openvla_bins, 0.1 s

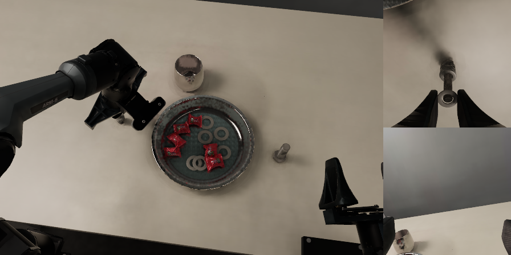R 261 62 514, -7 -92 38, 95 6 31, 100. L -165 -43 755, -19 26 95, -62 71 -32, 18. Camera 741, 0 -42 -91

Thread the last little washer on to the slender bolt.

128 128 128 128 128 128 255 128 128 129 128 128 128 31
